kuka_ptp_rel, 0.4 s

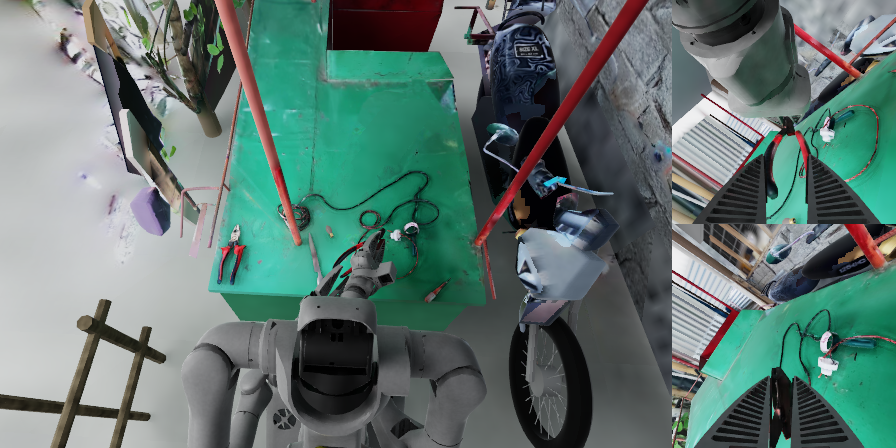R joints -89 1 -42 -130 23 22 -53, 421 -115 149, 89 -29 -36, -46 -47 -75, 23. L joints 111 1 4 -121 70 -38 14, 301 -6 129, 86 -52 2, -29 -51 -81, 46. Camera -158 -4 1291, 48 2 -88, 5 -100 1

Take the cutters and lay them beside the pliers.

R: PTP_REL {A1 1.08, A2 -0.49, A3 -1.97, A4 1.55, A5 -0.38, A6 3.54, A7 -1.18}
R: GRIP(0.0)
L: PTP_REL {A1 -0.58, A2 -0.76, A3 1.15, A4 0.52, A5 1.23, A6 0.64, A7 0.06}
L: GRIP(47.8)
